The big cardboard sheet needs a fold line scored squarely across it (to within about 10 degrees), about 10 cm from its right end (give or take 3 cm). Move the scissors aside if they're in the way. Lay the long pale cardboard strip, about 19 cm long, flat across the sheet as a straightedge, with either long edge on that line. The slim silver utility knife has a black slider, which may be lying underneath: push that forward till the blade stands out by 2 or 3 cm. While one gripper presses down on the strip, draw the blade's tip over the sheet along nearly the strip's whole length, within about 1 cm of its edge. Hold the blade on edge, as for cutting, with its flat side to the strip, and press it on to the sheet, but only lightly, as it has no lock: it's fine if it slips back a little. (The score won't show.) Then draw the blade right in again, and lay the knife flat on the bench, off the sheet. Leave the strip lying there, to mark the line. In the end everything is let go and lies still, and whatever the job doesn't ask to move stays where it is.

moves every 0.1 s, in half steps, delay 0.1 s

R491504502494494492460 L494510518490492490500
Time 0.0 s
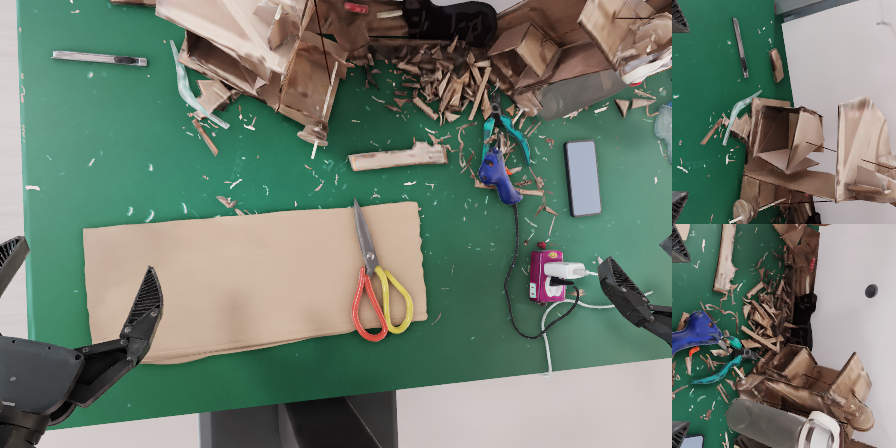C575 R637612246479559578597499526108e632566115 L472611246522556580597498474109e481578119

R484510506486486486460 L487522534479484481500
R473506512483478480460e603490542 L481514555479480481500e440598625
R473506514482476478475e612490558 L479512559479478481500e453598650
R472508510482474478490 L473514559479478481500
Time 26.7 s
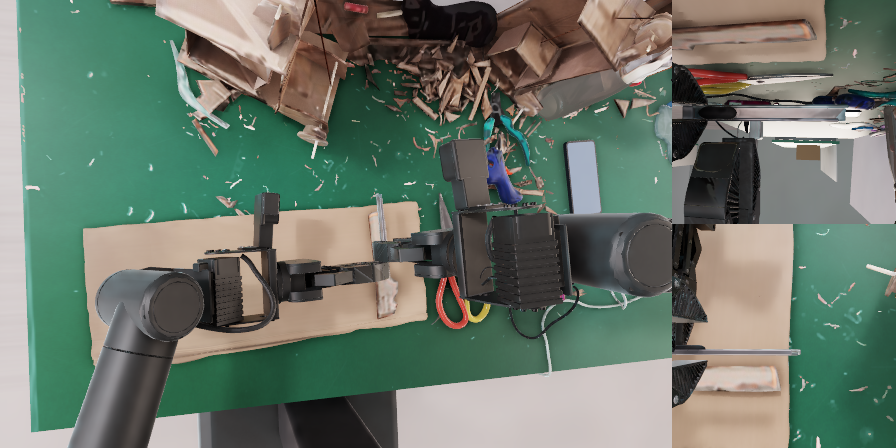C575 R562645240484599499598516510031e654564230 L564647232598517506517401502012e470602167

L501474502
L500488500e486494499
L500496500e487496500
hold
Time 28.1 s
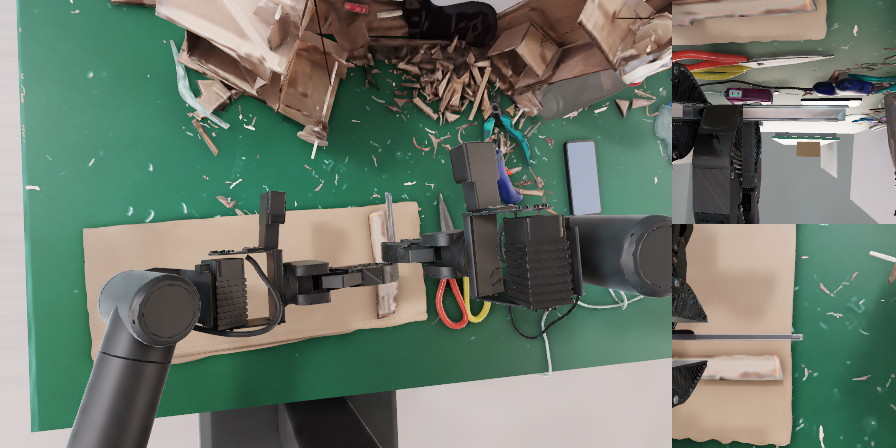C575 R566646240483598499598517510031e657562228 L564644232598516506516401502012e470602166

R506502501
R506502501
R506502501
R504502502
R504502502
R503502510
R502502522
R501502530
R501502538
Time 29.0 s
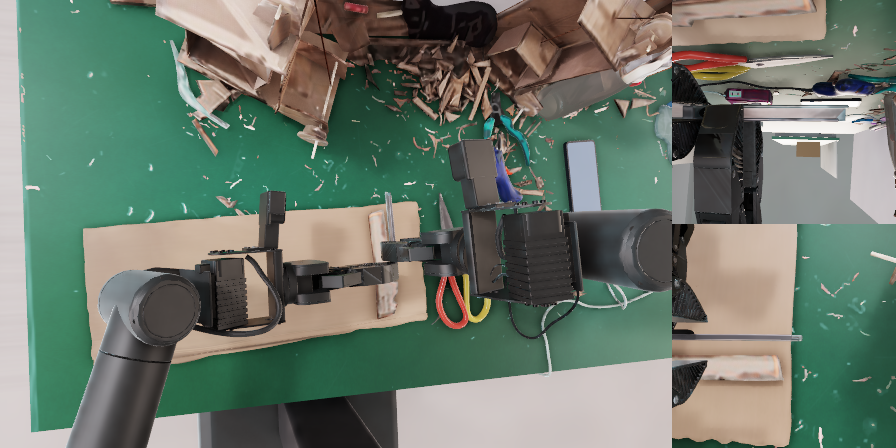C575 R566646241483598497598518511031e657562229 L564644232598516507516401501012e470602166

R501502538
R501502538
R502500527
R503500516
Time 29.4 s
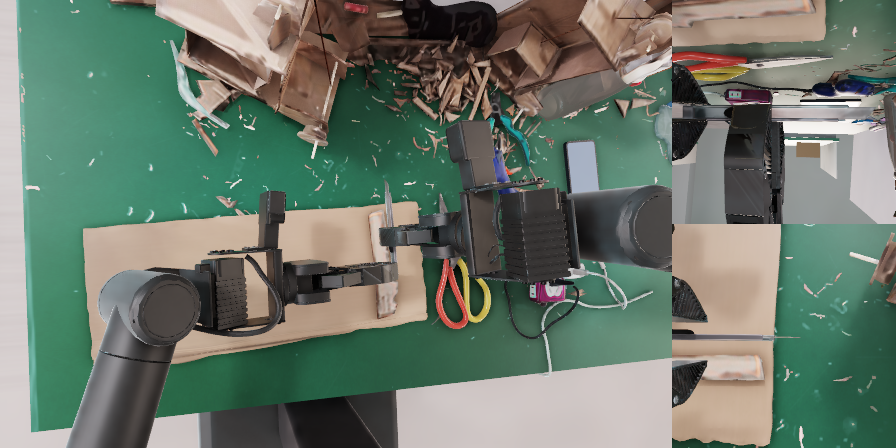C575 R565646246483598498598518511031e655561230 L564644232598517507517401501012e470602166

R505500509
R505502509
R505502509
R505500509
R504500507
R504500507
R494494502
R485486497
R490472498501494502500 L500502500
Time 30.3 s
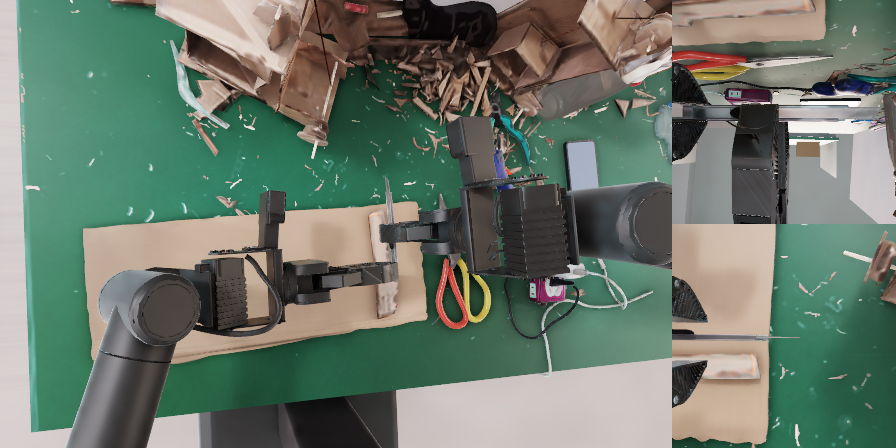C575 R565646247484599499598516510031e655560231 L564644232598516507516401502012e470602166

R499460498501488504500 L500506500
R521474503505470509500 L500506500492498499490
R532490504509452514500 L500506500484498500490
R547504510511444514500 L501506502472496497490e501502514
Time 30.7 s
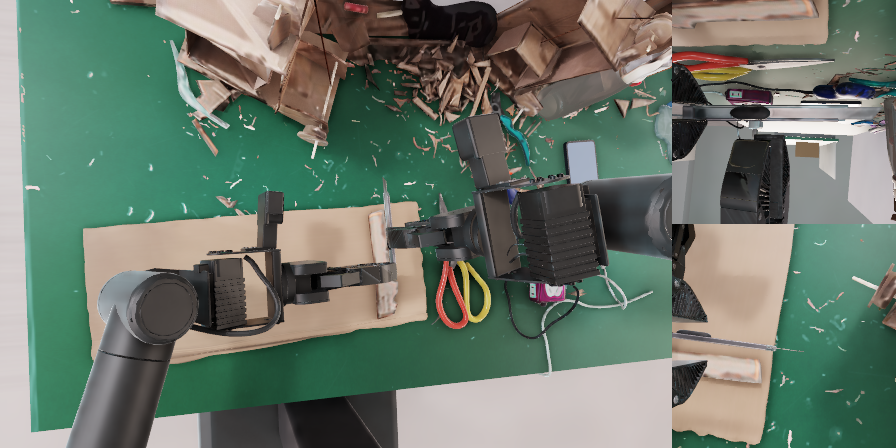C575 R567641246479598497594520527031e657557230 L564645231598517506516401506012e470602167

R549504509514440514500 L501506504459492495490e501502520
R544510503514446514470 L499514498459494498490
R533514499513454513470 L499512496463496497490
R517522489512458511479e516512476 L492494496465496495490
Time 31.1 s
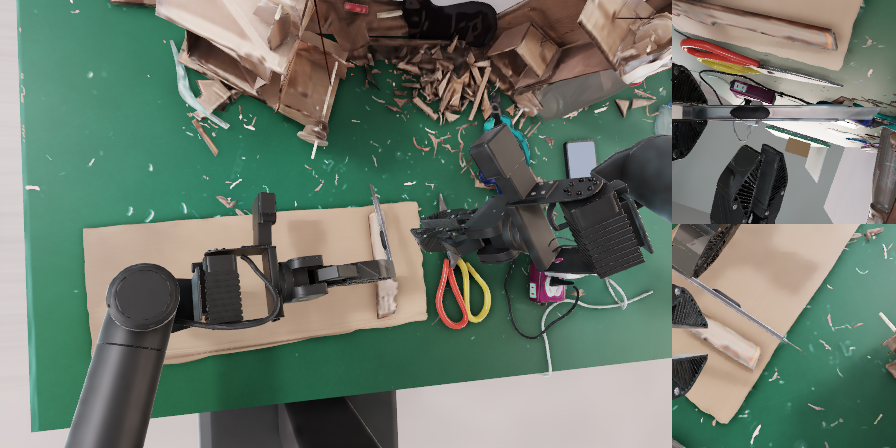C575 R577644248470595497570524567003e664552226 L563646232599515507512407534012e470602169

R503526479512458511500e512520477 L483482496462494495490e467486498
R491526474510458512500 L486478493461494496490e458482490
R486526473511458514500 L494482484457496499490
R486526473513460513500 L523482487455496496490
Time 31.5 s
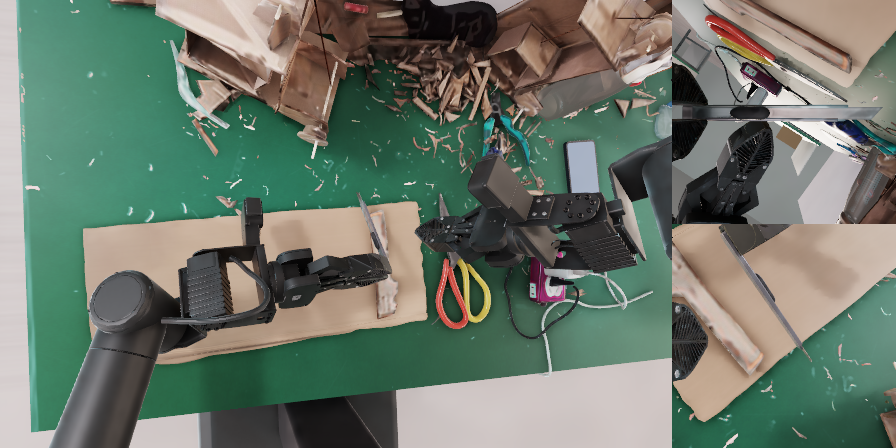C575 R577649246463593497545520587000e667554222 L560640233599514508506420560012e466601168

R487526469512460511500 L541490490449494495490
R485526469513460513500 L545500489468498496490
R486528470516460513500 L538508489486500499490
R488532466516458513500 L522510498
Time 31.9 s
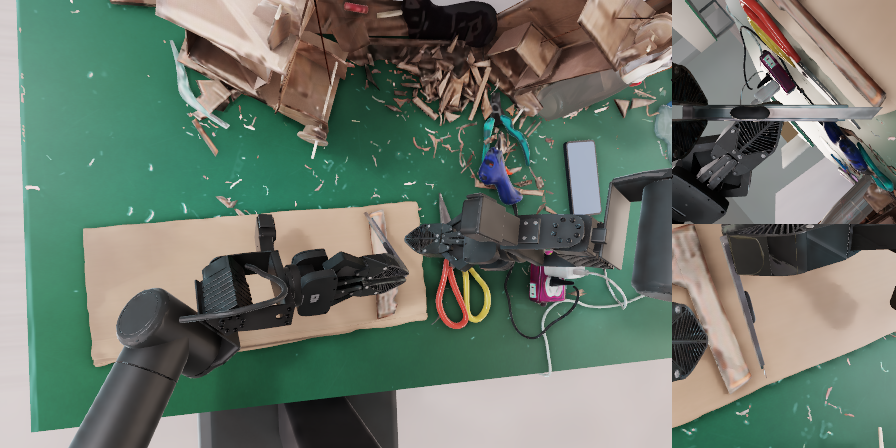C575 R575655243456590497517511598000e669555218 L567640232599513508502436577012e466600166

R486534465516456513500 L510504500
R485534469512466508500 L504502499
R487534475508476506500e497524490 L503502497
R475532482504486505500e487532497 L503502497
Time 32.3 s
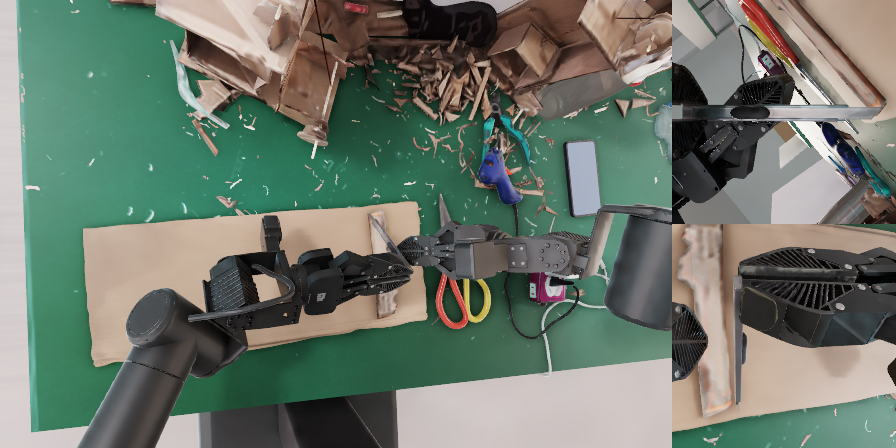C575 R572661239451587496491500600000e669557216 L568640232599513508502436577012e467601166

R472534485 L503500497
R477518491
R491506495
R496500498
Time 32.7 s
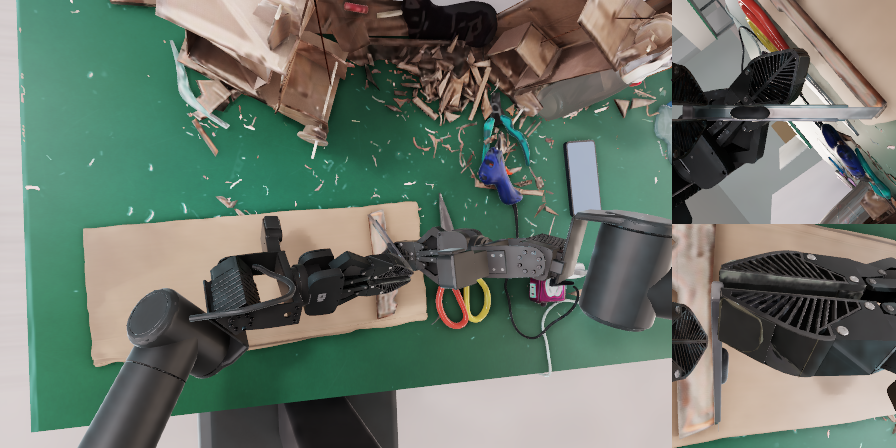C575 R569665237451587495490500599000e667561216 L568640232599514508503437577012e467601166

R496498498
R496498498
R495498497
R496500498
R496500498
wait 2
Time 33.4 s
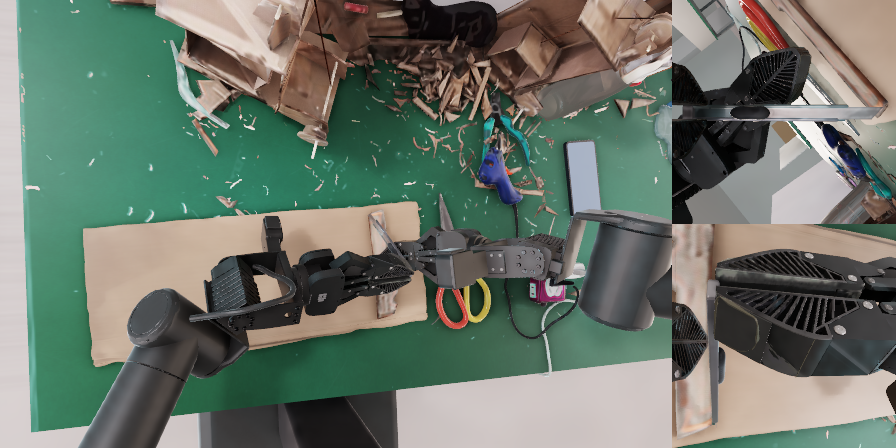C575 R569665237450587495489500599000e667561216 L568640232599514508503437577012e467601166

hold
R500504500
R500508500
R500508500
R499506498
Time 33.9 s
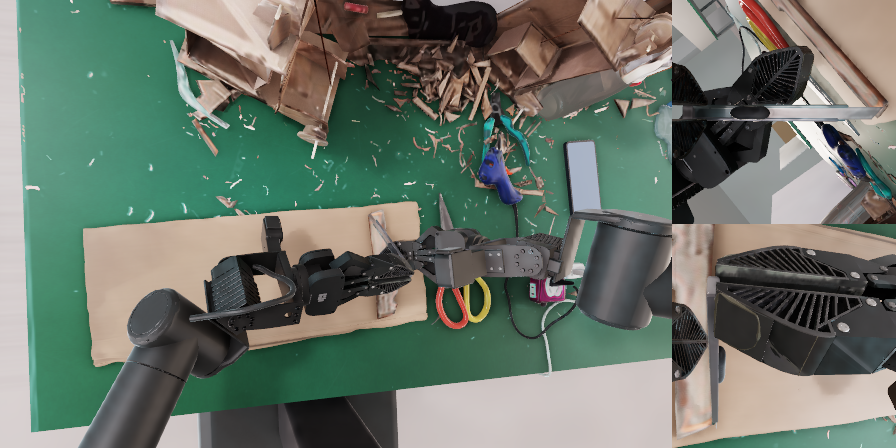C575 R569666238451587495489500599000e667561217 L568640232599514508503437577012e467601166

R499506498
R502508499
R502508499
R502508499
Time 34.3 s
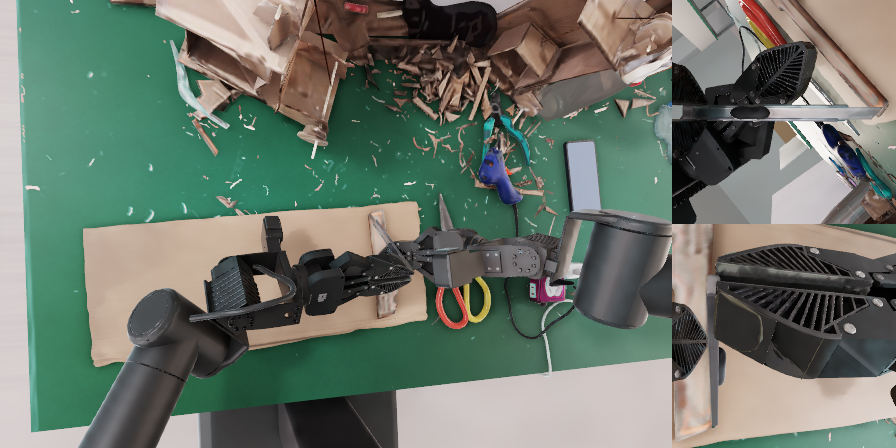C575 R569667237450587495489500599000e667562217 L568640232599514508503437577012e467601166

R500508500
R500500500
hold
hold
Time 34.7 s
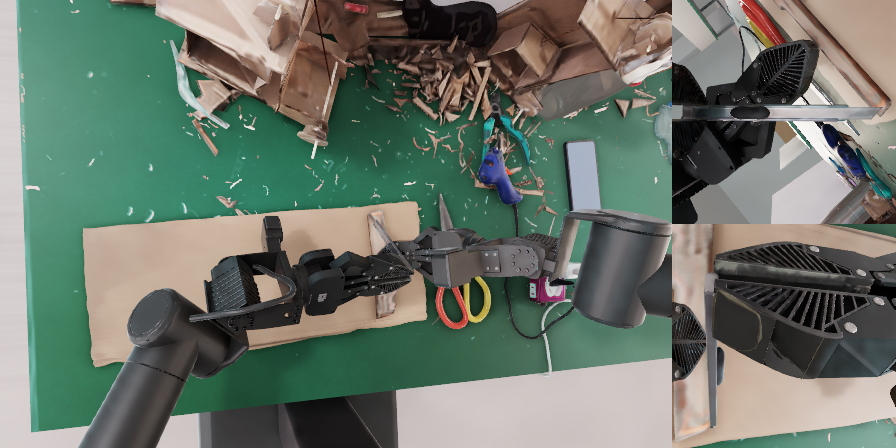C575 R568667237450587495489500599000e666562217 L568640232599514508503437577012e467601166

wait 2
L500506500
L499514498500498503490
L499514498
R502502499 L498508501
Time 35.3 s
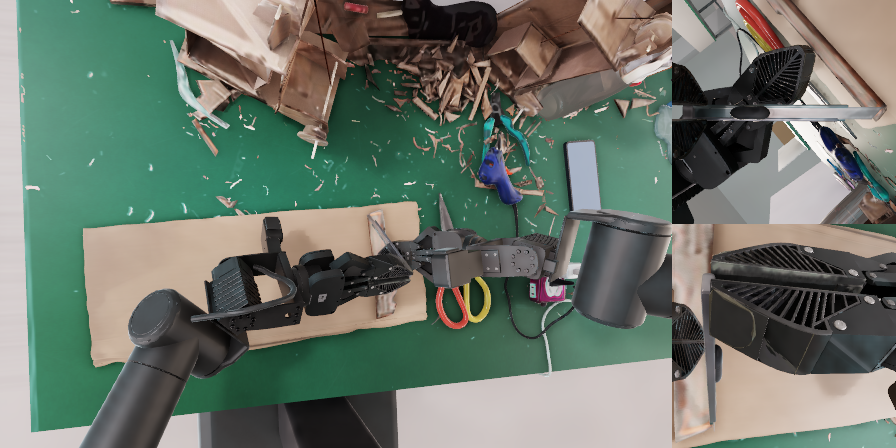C575 R568667237450587495489500599000e666562217 L568642231599515508503437577012e467601166

R502504499 L498506504
L497508503
L497504503
L497502503
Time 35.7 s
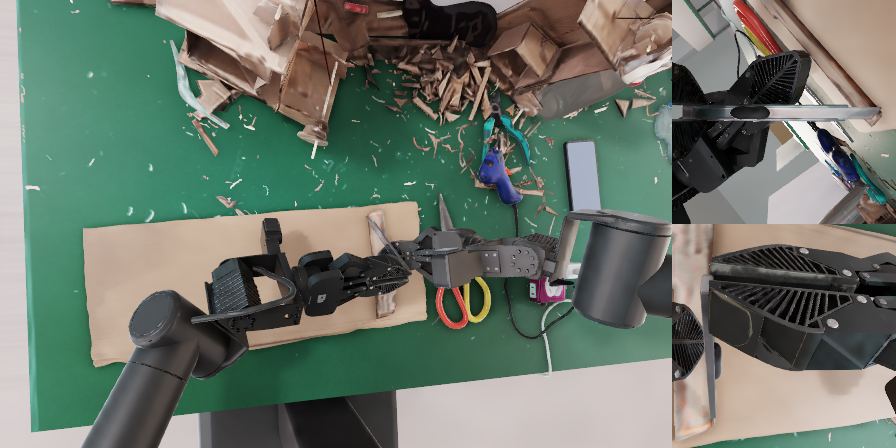C575 R568667237450587495489500599000e666562217 L568643231599514508503437577012e468601166

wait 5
L498504501
L498504501
L500504500
hold
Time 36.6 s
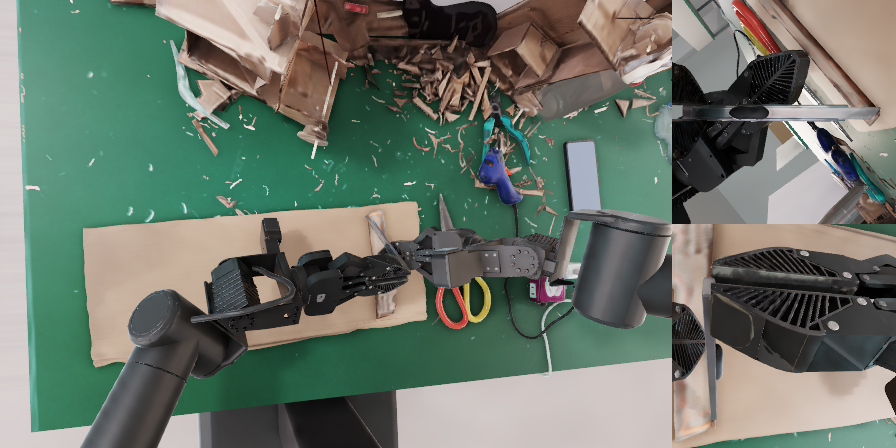C575 R568668237450587495489500599000e666562217 L568643231599515508503437577012e468601165

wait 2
L501502486
L504504471
L504502458
L503502451
L505502449
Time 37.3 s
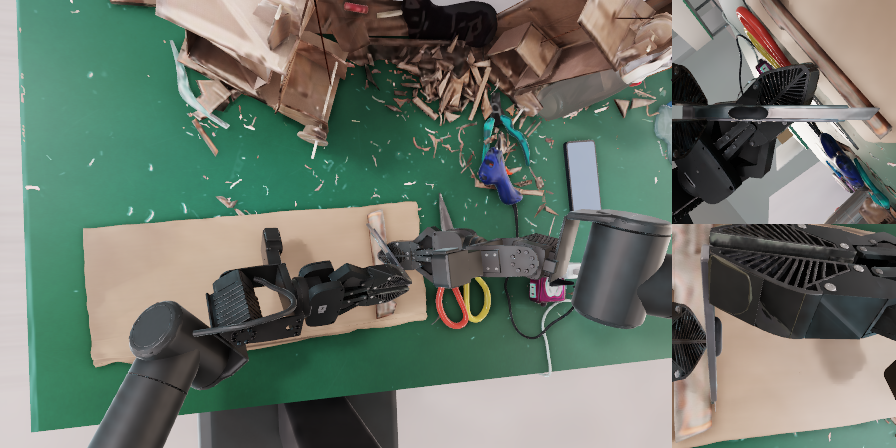C575 R568668237450587495489500599000e666562217 L569643226599514509502436577012e467600161

L505502449
L504502448
L504502448
L505502449
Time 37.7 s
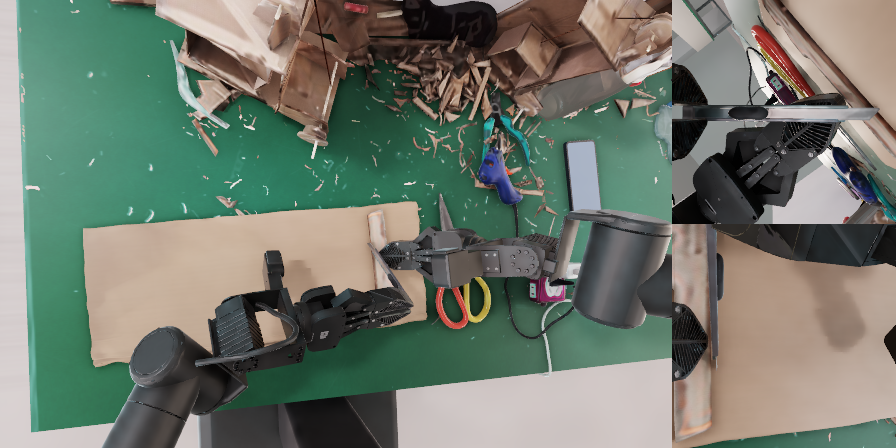C575 R568667237450587495489500599000e666562217 L569643217599514509502436577012e467598155

L505502449
L504504448
L504504448
L502504449
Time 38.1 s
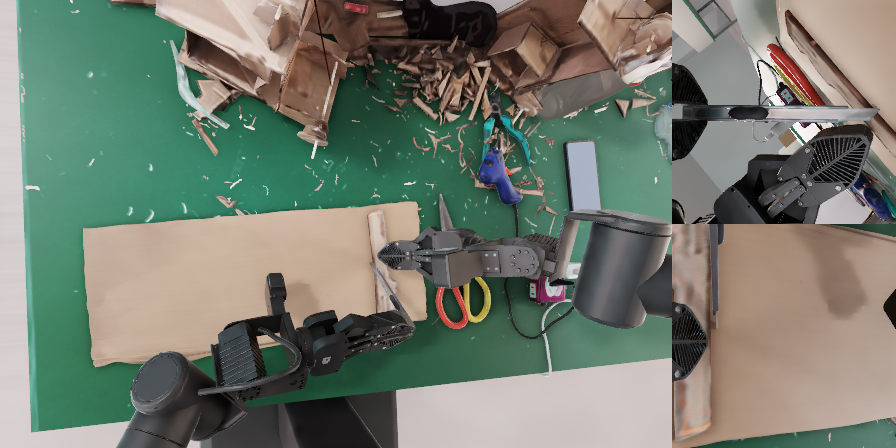C575 R568667237450587495489500599000e666562217 L570643209599514509502436577012e467596149

L504502448
L504502448
L504502448
L503504451
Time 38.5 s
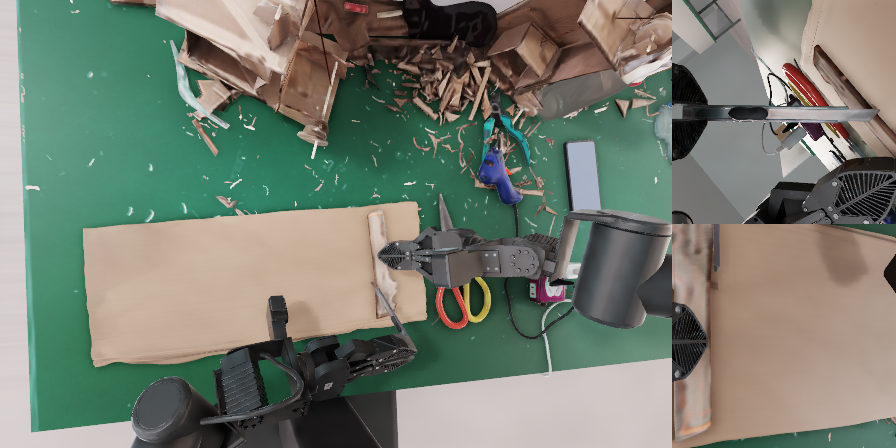C575 R568667237450587495489500599000e666562217 L571644200599514509502436577012e467593143

L505504449
L505504449
L504502448
L504502448
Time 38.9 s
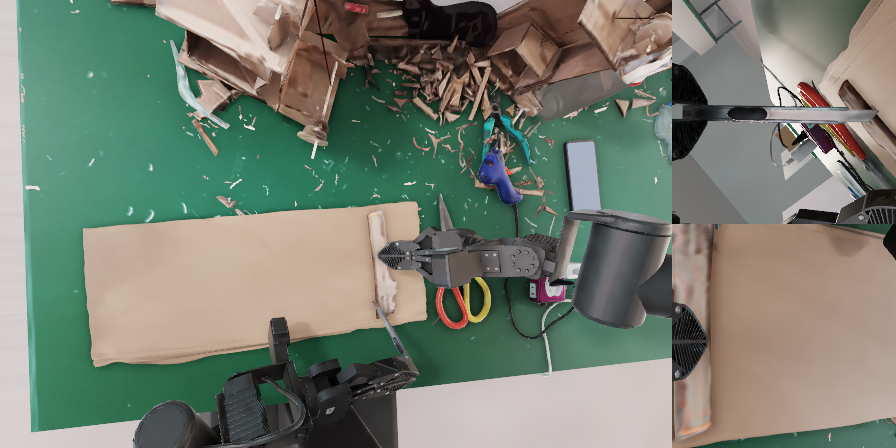C575 R568667237450587495489500599000e666562217 L572644191599514509502436577012e467590138

L505502449
L503502466
L502502483
L499502493
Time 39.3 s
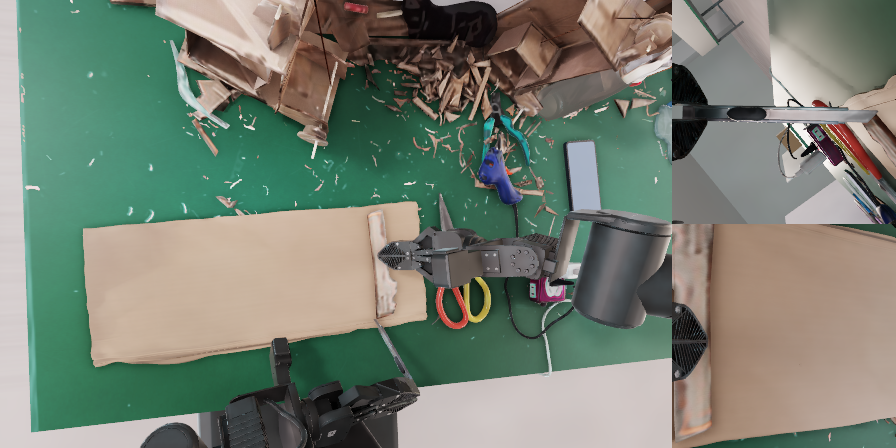C575 R568667237450587495489500599000e666562217 L572644186599514509502436577012e467588135

L501502494
L501502494
L501502494
L499502496
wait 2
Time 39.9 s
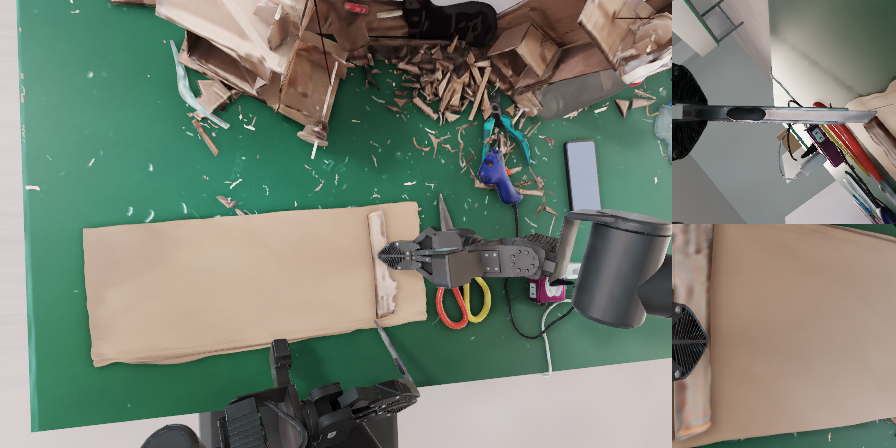C575 R568667237450587495489500599000e667562217 L572644185599514509502437577012e467588135

hold
R503490500499502498530
R503476500497504500530 L500500500
R507468502491520495525 L500498500
R508468506484536490510
R504466507481540490500 L498496501
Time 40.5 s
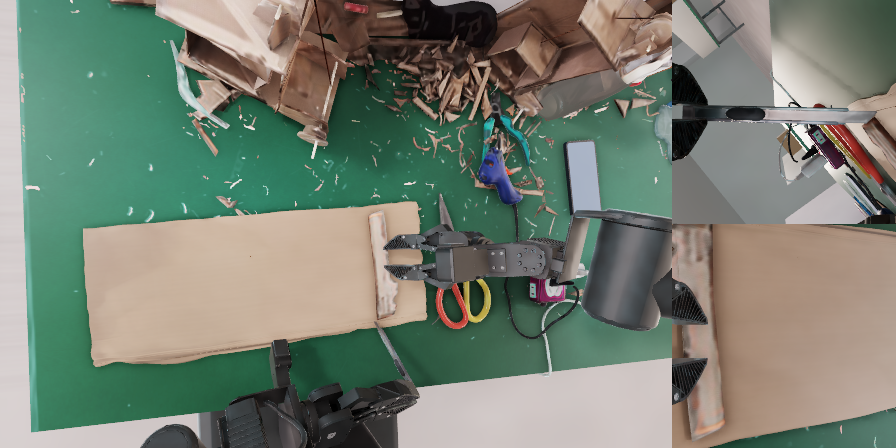C575 R571664237455589495505508600029e667561217 L572644184599515508503437577012e467587135

R501468507482540491500 L500494503
R498468510485538491500 L500492503
R499472508487536490500 L499490506
R496472511488534492500e486526499 L499488506
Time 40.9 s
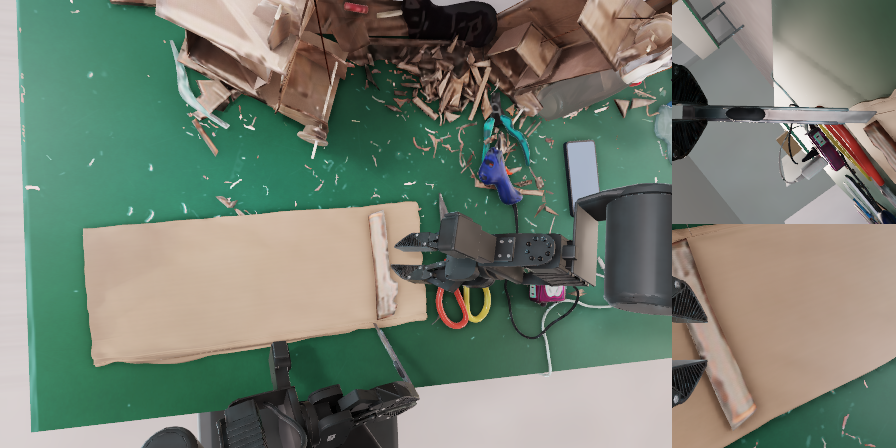C575 R573659237461592495534519592030e665563217 L572644184598515508504437578012e466587134

R495474512488536492500e485528497 L499486506
R486476511488538492500 L499484508
R485476513488538492500 L500484510
R482476512487542490500 L496486529514500499490
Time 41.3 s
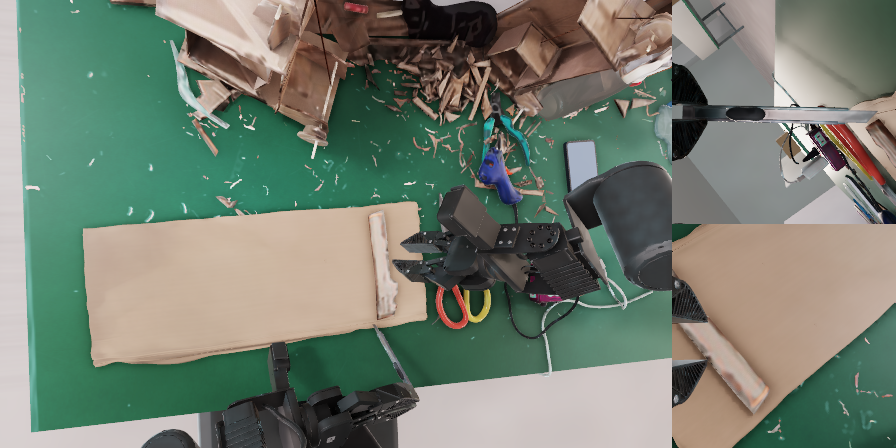C575 R572654238467594496558524578030e662567218 L571643184598516508504437578012e466587135

R480478514488546489500 L494488549526502500490
R475478513487554487500 L487490597551506502490
R471476511486562486500 L482494629571510504490
R471478509486560486500e475534495 L478494656579510505490
